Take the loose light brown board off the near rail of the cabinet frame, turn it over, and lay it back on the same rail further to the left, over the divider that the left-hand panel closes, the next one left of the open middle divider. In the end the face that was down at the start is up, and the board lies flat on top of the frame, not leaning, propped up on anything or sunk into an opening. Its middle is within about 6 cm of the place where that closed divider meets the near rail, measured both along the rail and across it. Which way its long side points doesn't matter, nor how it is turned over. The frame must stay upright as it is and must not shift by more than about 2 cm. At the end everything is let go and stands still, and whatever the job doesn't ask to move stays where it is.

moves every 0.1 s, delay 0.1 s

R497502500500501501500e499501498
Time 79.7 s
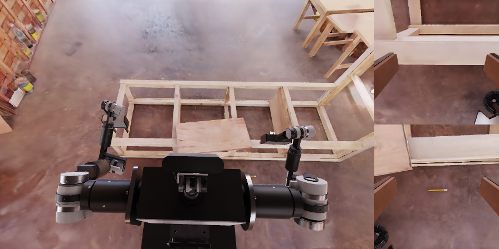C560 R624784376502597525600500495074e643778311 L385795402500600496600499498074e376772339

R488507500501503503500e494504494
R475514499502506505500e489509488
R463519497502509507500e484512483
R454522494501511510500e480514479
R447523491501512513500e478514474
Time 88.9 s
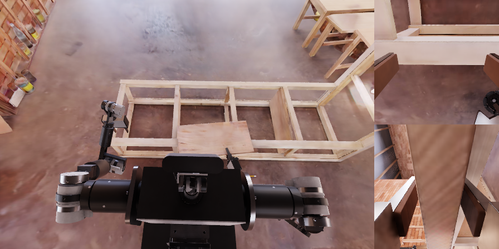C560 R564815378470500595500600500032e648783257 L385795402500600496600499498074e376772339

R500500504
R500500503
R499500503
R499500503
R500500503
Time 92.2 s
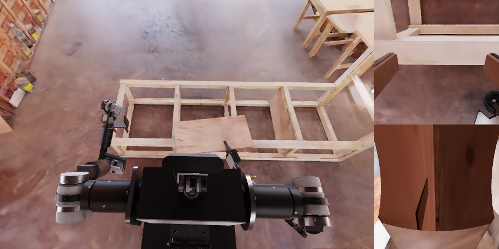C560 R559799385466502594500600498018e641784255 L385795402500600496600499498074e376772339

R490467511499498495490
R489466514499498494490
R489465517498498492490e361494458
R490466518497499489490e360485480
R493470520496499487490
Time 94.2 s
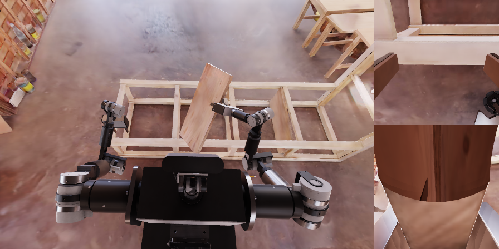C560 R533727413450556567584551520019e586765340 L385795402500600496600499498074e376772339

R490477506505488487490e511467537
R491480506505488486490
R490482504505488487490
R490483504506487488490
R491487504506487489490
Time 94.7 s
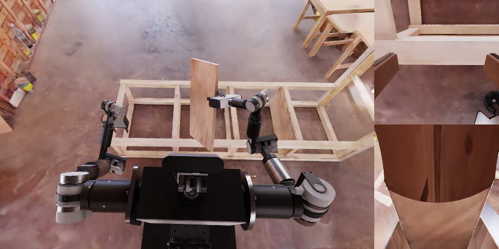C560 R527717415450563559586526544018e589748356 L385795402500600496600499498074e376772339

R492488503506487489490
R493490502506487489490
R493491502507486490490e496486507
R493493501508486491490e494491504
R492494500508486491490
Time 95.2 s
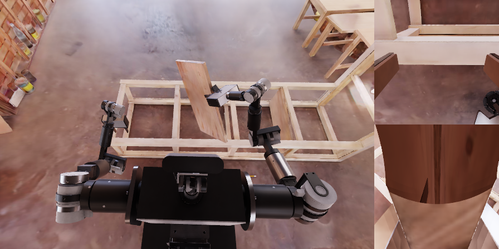C560 R523711416449567553573501569018e590739363 L385795402500600496600499498074e376772339

R494496501507488493490
R497497501505491495490
R497498500505493496490e494500498
R497498500504494497490e490502496
R497499499504494497490
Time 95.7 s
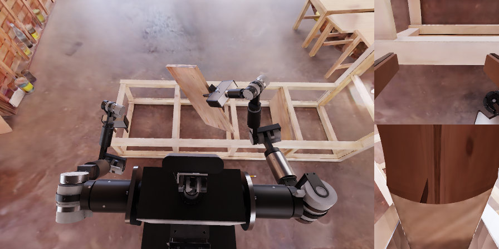C560 R521710417447568551560487579018e590736364 L385795402500600496600499498074e376772339

R498500500505494497490
R498500500504494497490
R497499499504493497490e495501498
R498499500503495498490e492502497
R497500499503495498490
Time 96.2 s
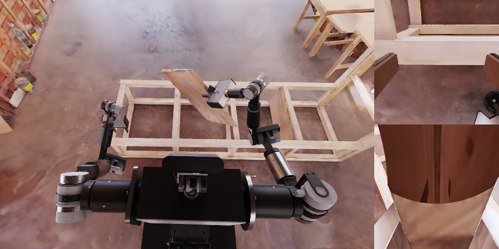C560 R520710416445567550549478584018e589737364 L385795402500600496600499498074e376772339

R498500500505494497490
R498499500505494497490
R498499499505493497490
R498499500503495498490e493502497
R498500500503495498490e491503496
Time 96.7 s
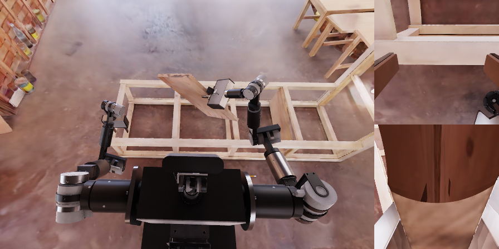C560 R519710416443566549538469587018e590737364 L385795402500600496600499498074e376772339

R496500499505494498490
R498500500504495498490
R500500500502498499490
hold
hold
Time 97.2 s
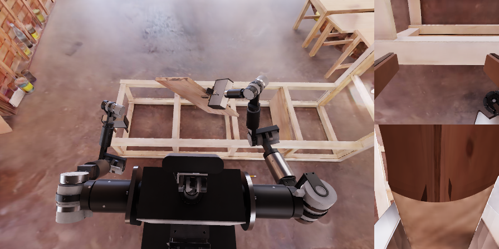C560 R518710415442566548531464588018e589738363 L385795402500600496600499498074e376772339

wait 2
R499500502e500500500
R499502506501501500490e501501500
R498505511502502500490e503504499
R497508516504503500490e505507497
R497510521506504500490e507510496
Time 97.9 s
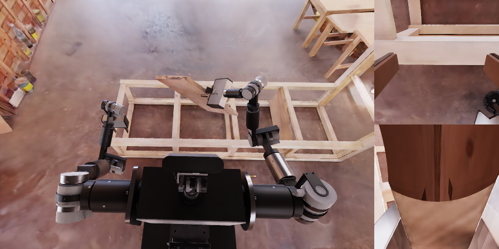C560 R517711419443564551533462586018e590740362 L385795402500600496600499498074e376772339

R497512525507505500490e509512495
R497515528508506500490e510513494
R497517530509506500490e511515493
R498519532510506499490e512516492
R499521532512505498490e514517491
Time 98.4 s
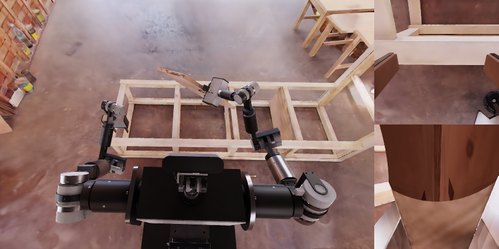C560 R516718434449555566542449575018e595746359 L385795402500600496600499498074e376772339

R499523530513504498490e516519489
R499525528514504497490e516520488
R499527525516503496490e517520487
R497528520517501495490e518520486
R496529515517499494490e517519485
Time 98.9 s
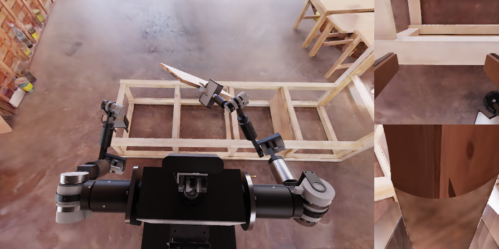C560 R515731451457534584543426552018e604757352 L385795402500600496600499498074e376772339

R494531509517497494490e518519484
R491533501517496493490e518518483
R488535493517494493490e518518482
R485538485516491493490e519517481
R483541478516490492490e519516481
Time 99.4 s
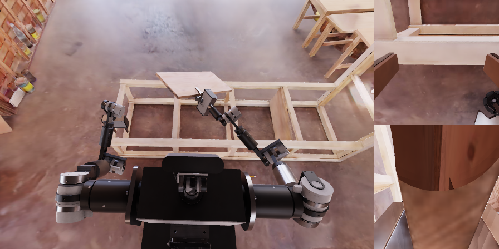C560 R509746451451513586530410531019e613766343 L385795402500600496600499498074e376772339

R482542470515488492490e518515481
R481544462514486493490e519514481
R481547456513486493490e518513481
R482549450511485493490e517511481
R484548446509484494490e517510481
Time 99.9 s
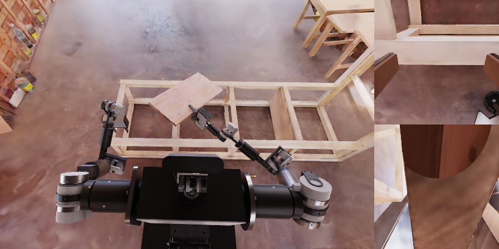C560 R498769432432499573513401510019e622774333 L385795402500600496600499498074e376772339

R487547444508484494490e516509482
R490544442507484495490e515508483
R494542443506485496490e514507484
R496538446505486496490e512505486
R498534451503487497490e510504488
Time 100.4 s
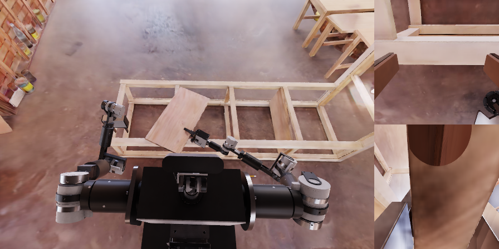C560 R492792401413497549502400499020e630778324 L385795402500600496600499498074e376772339

R500528457502489498490e508503490
R501522466502492498490e507503492
R501515475502494498490e505502494
R501508486501497499490e502501497
R500503495e501500499
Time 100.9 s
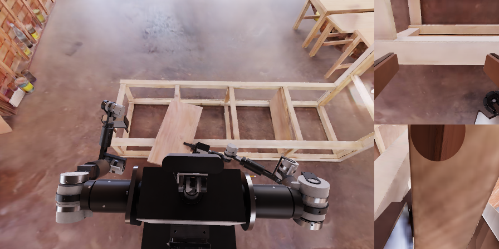C560 R491804382406499534499400496020e633780319 L385795402500600496600499498074e376772339

hold
hold
hold
hold
R499503500501497500490
R498507500501495500490
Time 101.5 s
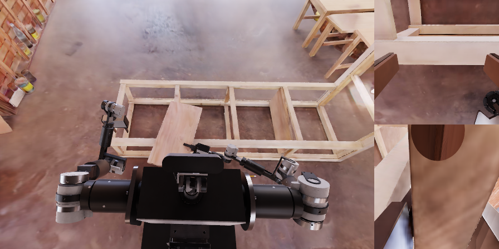C560 R491805382406499533499400496020e633780319 L385795402500600496600499498074e376772339

R497508501500495500490
R498506501500496500490
R498505502500496500490e491505494
R498506501500496500490e490507491
R498506500500498500490
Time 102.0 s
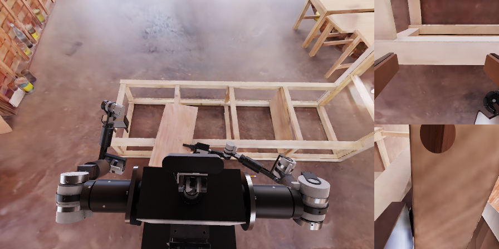C560 R490809382403499524500400495020e630779321 L385795402500600496600499498074e376772339

R499505501499498500490
R499505501499497500490
R499504501e491505492
R499502500500499500490e491508487
R499502500
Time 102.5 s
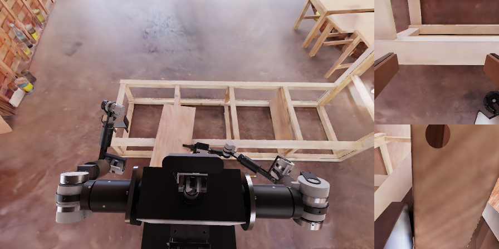C560 R489811382402499520500400495020e626781320 L385795402500600496600499498074e376772339

R500503501
R500503500
R500503500e491507486
R500502500e490508484
R500502501
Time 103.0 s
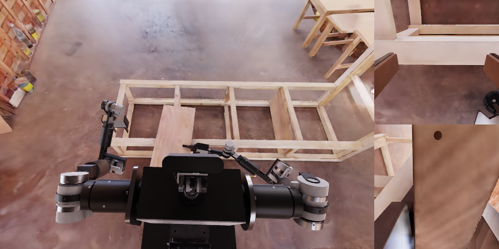C560 R489813382402499519500400495020e623783316 L385795402500600496600499498074e376772339

R500502500
R500502500
R500502500e493504491
R500503500e492505490
R500503501
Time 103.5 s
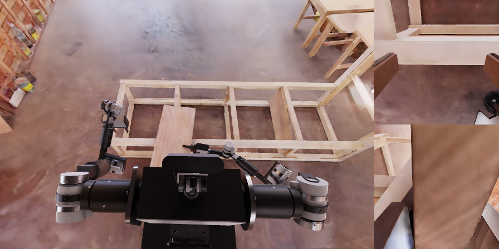C560 R489814382402499520500400495020e621784313 L385795402500600496600499498074e376772339

R500502501
R500502500
R500502500
hold
Re496502495
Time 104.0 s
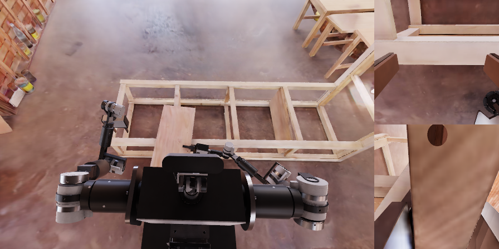C560 R489815382402499520500400495020e619785312 L385795402500600496600499498074e376772339

Re496502495
hold
hold
hold
R500500500500500500519
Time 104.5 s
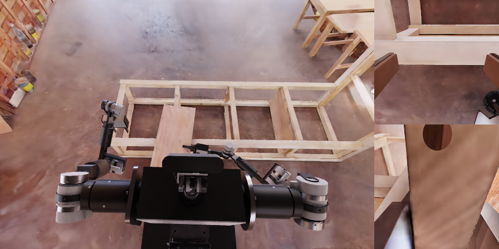C560 R489815382402499520500400495019e619785311 L385795402500600496600499498074e376772339

R500500500500500500519
R500500500500500500510
hold
hold
hold
R505501498499500499522
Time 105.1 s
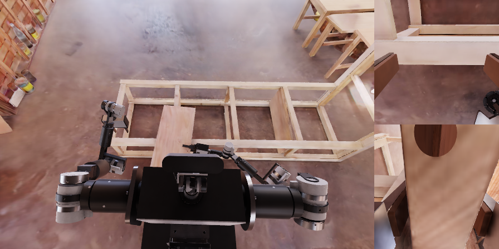C560 R489814382402499520500400495038e619785310 L385795402500600496600499498074e376772339

R511501496498500499522
R514500496498501500507
R514500496498501500500
R514501496498501500500
R514501496498501500500
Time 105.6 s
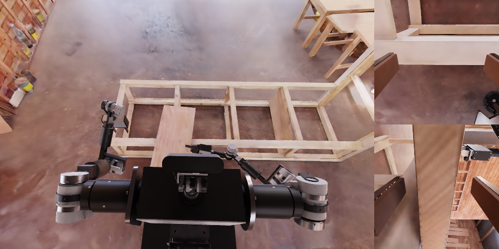C560 R496814380402500521500400499059e625786308 L385795402500600496600499498074e376772339

R513498496499501499515
R512496496500501499515
R513496495500502500505e510502486
R513496495e509502485
R512496496
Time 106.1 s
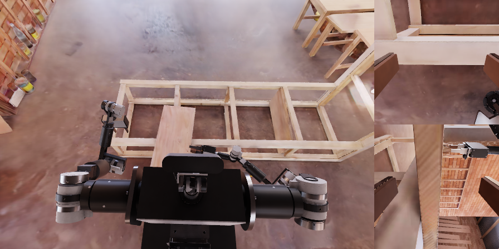C560 R501813377403500523500400500074e632786303 L385795402500600496600499498074e376772339

R511496497500502500500
R518480494500504500500
R526464491500504500500
R517478494
R504496498
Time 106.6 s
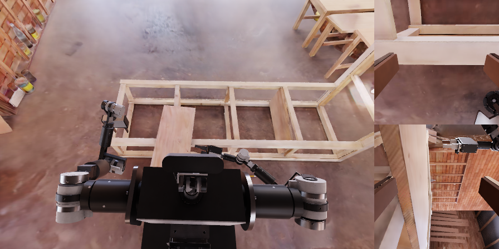C560 R510803374404500528500400500074e643784298 L385795402500600496600499498074e376772339

hold
hold
hold
hold
hold
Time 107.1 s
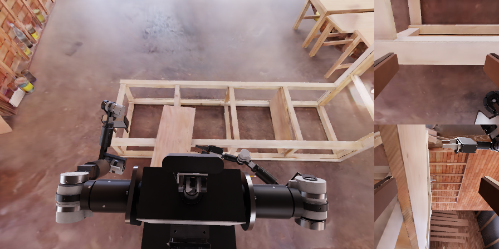C560 R511802374404500528500400500074e644783298 L385795402500600496600499498074e376772339

hold
hold
hold
hold
hold
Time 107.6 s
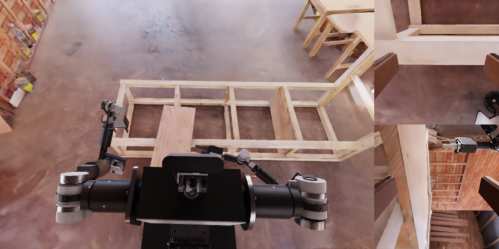C560 R511802374404500528500400500074e644783298 L385795402500600496600499498074e376772339

hold
hold
hold
hold
hold
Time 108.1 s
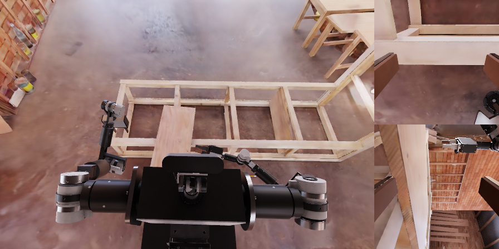C560 R511802374404500528500400500074e644783298 L385795402500600496600499498074e376772339

done
